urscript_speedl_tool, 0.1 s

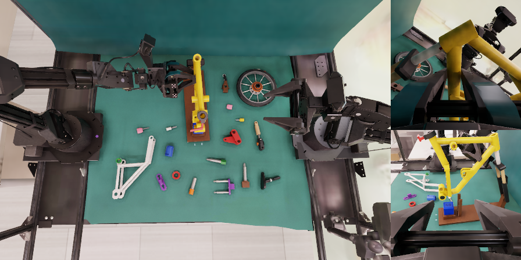R 214 534 189, -98 20 6, 6 -1 100, 61. L 14 544 287, 100 0 8, 7 -58 -81, 17. Camera 793, 2 97 22, 100 -2 0

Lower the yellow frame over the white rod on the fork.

speedl(in_tool([0.000, 0.000, 0.000, 0.00, 0.00, 0.00]), a=5) # right
rq_move(0) # right
speedl(in_tool([-0.014, -0.026, -0.001, 0.04, -0.05, 0.06]), a=5) # left
rq_move(255) # left
